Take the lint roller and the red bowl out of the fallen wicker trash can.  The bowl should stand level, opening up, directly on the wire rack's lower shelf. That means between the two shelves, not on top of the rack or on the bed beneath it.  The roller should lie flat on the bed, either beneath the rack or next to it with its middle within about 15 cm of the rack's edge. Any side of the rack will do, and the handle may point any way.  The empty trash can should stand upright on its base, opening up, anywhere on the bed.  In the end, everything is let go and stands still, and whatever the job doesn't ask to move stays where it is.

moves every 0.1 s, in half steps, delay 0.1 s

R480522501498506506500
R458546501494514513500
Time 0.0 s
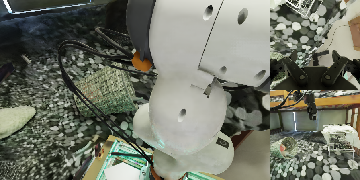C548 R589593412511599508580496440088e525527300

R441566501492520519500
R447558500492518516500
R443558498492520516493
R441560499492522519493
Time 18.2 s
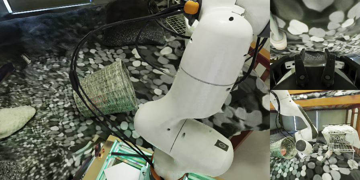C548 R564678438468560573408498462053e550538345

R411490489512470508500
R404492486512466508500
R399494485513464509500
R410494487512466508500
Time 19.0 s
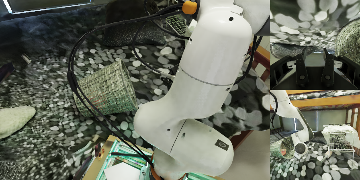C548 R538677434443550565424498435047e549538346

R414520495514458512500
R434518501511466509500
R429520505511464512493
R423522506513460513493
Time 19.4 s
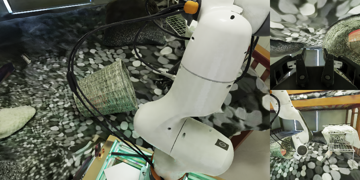C548 R527678432431545557436500423046e550540349

R440518508509468511494
R432522508511464512500
R423522506513458513500
R440518508511466512500
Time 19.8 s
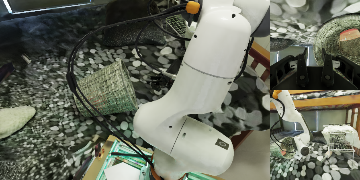C548 R517679431421540547450502413039e552544354

R438522509509466511492
R441522506509468511492
R441520506511468512495
R457516507508476510500
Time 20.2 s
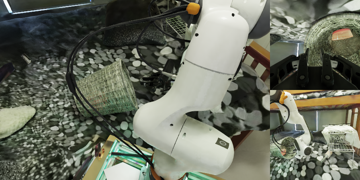C548 R507681430413535535464505407031e553548359

R462516506506478509500
R468514505506480509500
R469510506506482509500
R472510505506482509500
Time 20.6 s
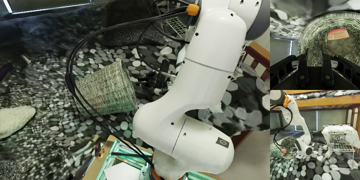C548 R502682430409532528473507404032e553552363

R475510505504484508500
R476510503504484508500
R476510503504486508500
R476510503504486508500
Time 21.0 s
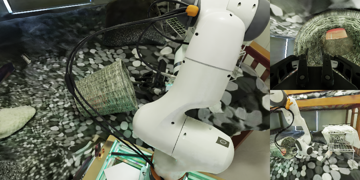C548 R498682430408530523479509403032e553553365

R483510503502488508500
R489510505500490507500
R495508504500492507500
R497506505499494504500
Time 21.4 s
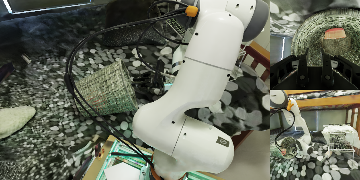C548 R496683430406529520482510402032e553555366

R498506503499496504500
R498504503499496504500
R498504503499496504500
R499504504
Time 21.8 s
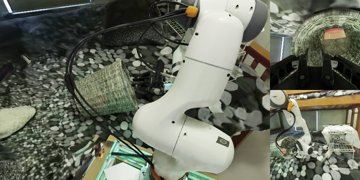C548 R495683430406529519484510402032e554556367

R501504503
hold
hold
R503496499
